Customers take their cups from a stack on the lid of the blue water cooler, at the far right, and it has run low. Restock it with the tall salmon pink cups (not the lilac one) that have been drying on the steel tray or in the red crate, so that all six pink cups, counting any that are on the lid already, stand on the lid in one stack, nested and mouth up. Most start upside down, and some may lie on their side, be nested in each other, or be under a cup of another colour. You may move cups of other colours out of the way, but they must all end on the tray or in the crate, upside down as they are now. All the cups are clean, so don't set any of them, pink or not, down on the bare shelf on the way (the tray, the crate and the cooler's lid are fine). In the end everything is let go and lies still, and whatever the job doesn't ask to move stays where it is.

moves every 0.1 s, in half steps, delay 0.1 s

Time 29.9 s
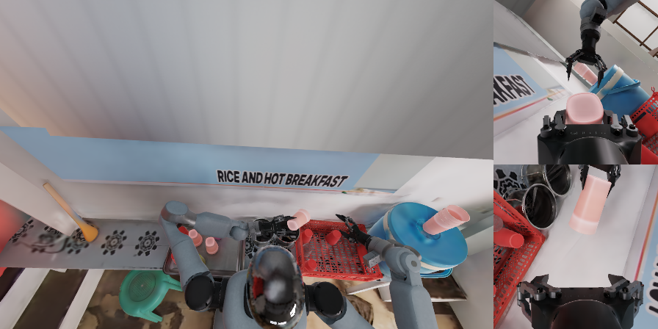C549 R621723349466558574464419547101e639707208 L575733350599484506515572432059e420701347

R464524518494492523500 L540498495509496486490
R463528516493492521500 L541500491509498486490e569514534
R479518510496496513500 L524500496504498490490e558486525
R483516508497498508500e511512514 L520504498503500494490
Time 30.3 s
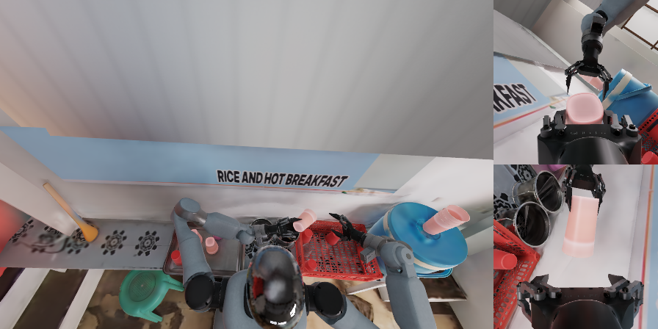C549 R614727352454555570473416548101e643708213 L582733348596475507524573436059e431703353

R483516511497498508500e511514517 L520502498503500494490
R480512511497496508500 L521500496503500494490e546490516
R486510508498496507500 L517500497503498494490e549478516
R491508508500498506500 L513502496
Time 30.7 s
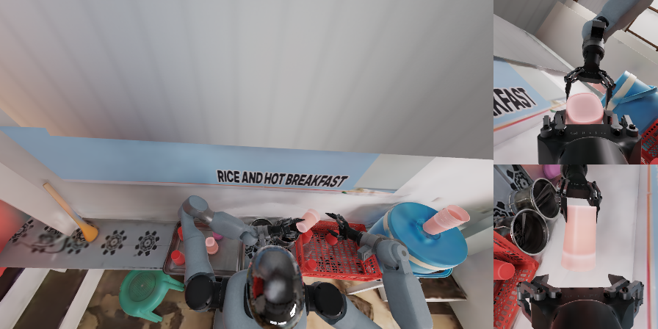C549 R611729354450554568476416549101e644709215 L586732348595471506527574438059e439702356

R493508507499500504500 L510506499501500499490
R493508507499500504500 L508500500
R491508506499498504500 L510500499501500496490e534486509
R493510504e507510510 L510498499e539484509
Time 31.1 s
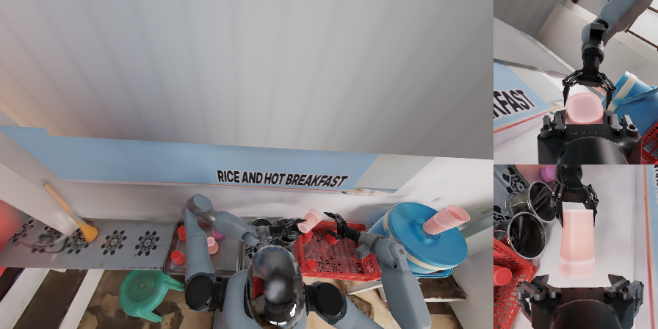C549 R609730355448552568479415549101e645709216 L588732347595469506528574439059e443701357

R494508506497498503500e507512510 L509504497
R496504504 L504504501
hold
hold
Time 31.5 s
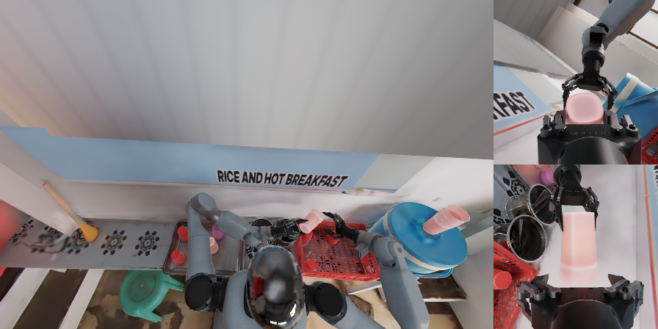C549 R608732356446552566480416550101e647710218 L589732347594467505529574440059e448699359

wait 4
R494508511
R487516521
R475524529
R468530536
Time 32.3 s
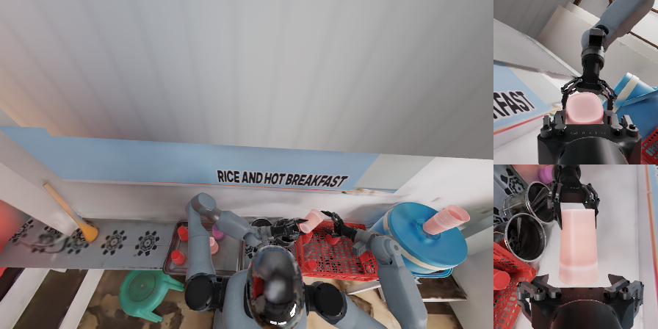C549 R606734359446552567480416550101e648710220 L590732347594467506529574440059e448699359

R470526529501498499500 Le514490503
R476522521 Le517488503
R484514512500500500460
R490508504500500500460
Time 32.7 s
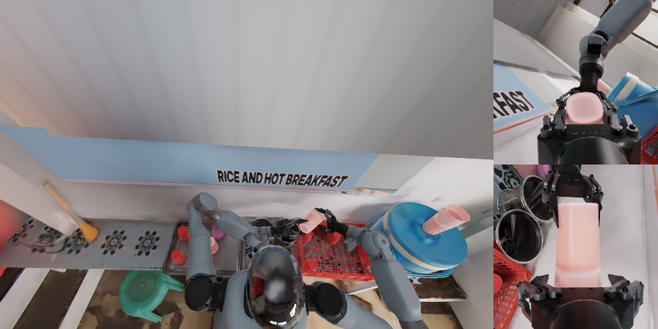C549 R602738365447551567480415549096e652709226 L590732347594467506529574440059e450698359

R496504501500498500460
R497502500500498500460
R499502499500500500460
R499502499500500500460
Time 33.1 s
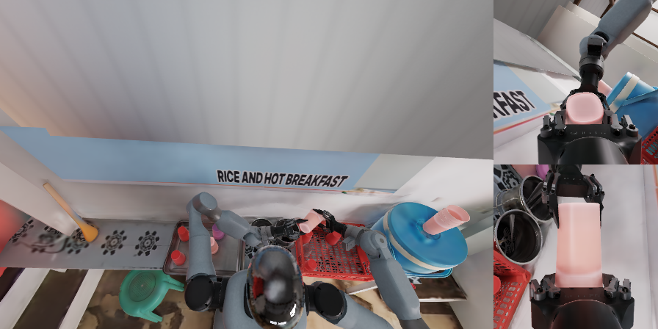C549 R601739366446551567480415549077e652708227 L589732347594467506529574440059e450698359

L499500499500500497522
L497500500500500497522
L497502500500500500519
L496502501500500500507e503492500
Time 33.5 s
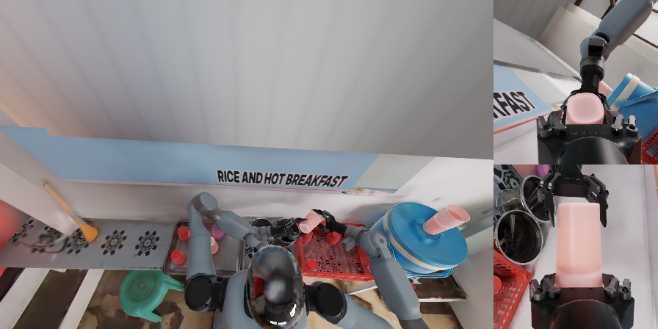C549 R601739365446551567480415549077e652708227 L589732347594466506530574440077e450698359

R513498507500500497490 L483508500499500501510
R524498513501502496490 L473512501500500503509
R545488515504506487490 L452522505496498507506
R556478512507508482490 L438528510494498511500
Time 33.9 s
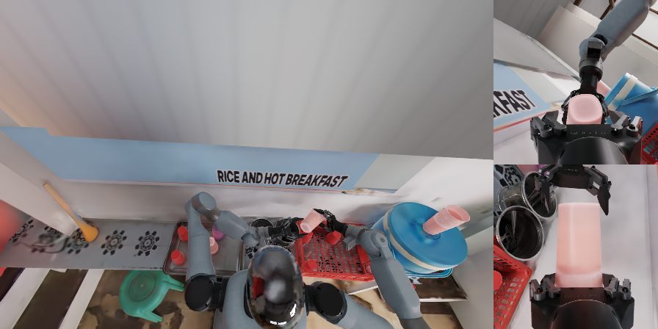C549 R604739367448553567478416549077e652708227 L585734347595468506529574439088e447696358

R546476511506508486490 L450524506496498510500
R544476505506508486490 L452522511493498513500
R547472502507508482490 L443530510488498517500
R551466501507510479490 L433532517488496517500
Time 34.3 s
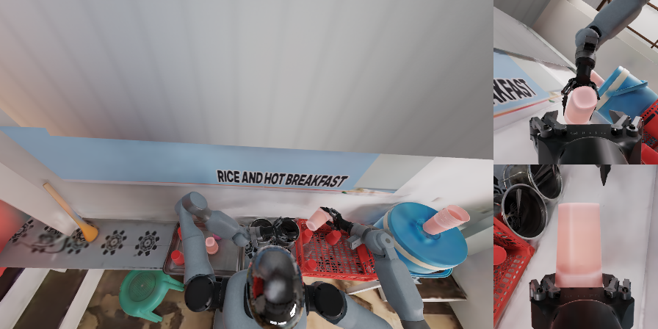C549 R614736368458556572470417547077e652709226 L574739349597477509523573435088e438691355

R531476501506506486490 L459520506491500511500
R530474499507506487490 L457520511490498513500
R540472498507510482490 L445526515488496517500
R547464497509512480490 L433532520487496521500
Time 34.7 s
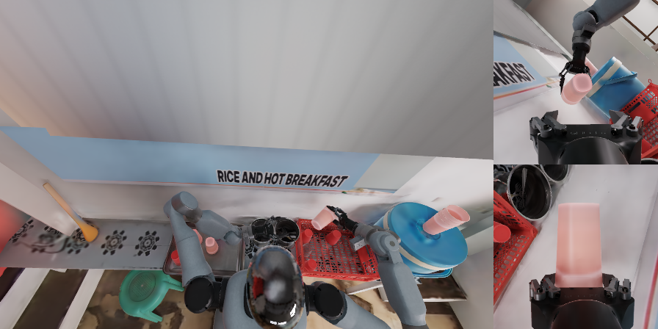C549 R621731367469557576463419546077e650710224 L563744352599488512516569430088e429684350

R525476498506506489490 L460518511491498511500e452486471
R528476498506506486490 L460516513491496511500e448494467
R540470495509510480490 L446526516486496517500
R547462494510512479490 L436526520486496520500
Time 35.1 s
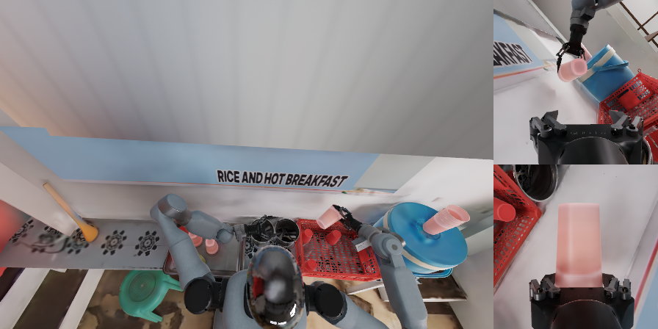C549 R629726367481557580456422545077e649712222 L553750355599501514510564424088e419679343

R545462492509512480490 L437530519486494520500
R545460492509512480490 L436528520486492517500e442486445
R547460491509512480490 L435528519484494518500e433496439
R528474495506506489490 L462514515490496510500
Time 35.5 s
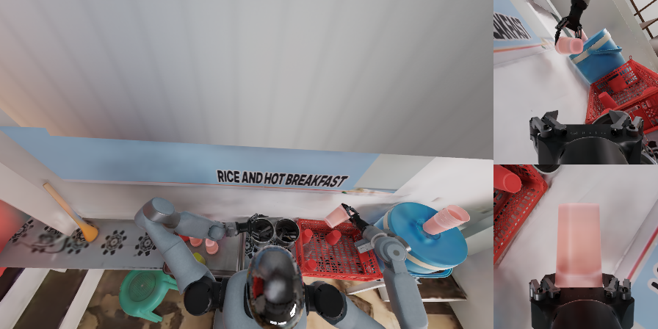C549 R638719365496554584448427544077e647713219 L540756358597517517505556417088e410672334

R528474495507508490490 L463512514491494508500
R543466492510512485490 L443524516487492513500
R548458489510512482490 L430526520484490515500e446504435
R530472493506508489490 L456516515490494510500e449520447
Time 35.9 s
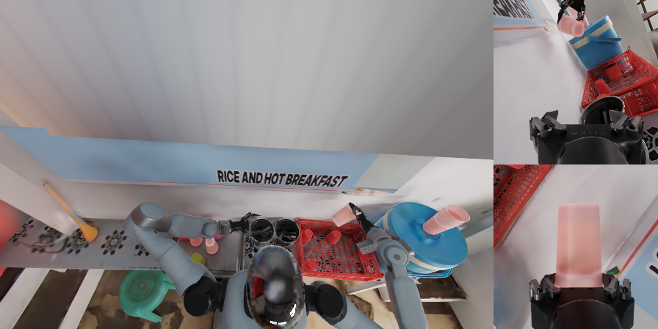C549 R646714363507549587444430544077e646715218 L530760361594527519504548412088e404669326

R531470492506508489490 L457512513491492506500
R545462489510512485490 L442518515487490510500
R553454488512514483490 L429526516484488512500
R531470492507508490490 L453514512491492508500e465518453
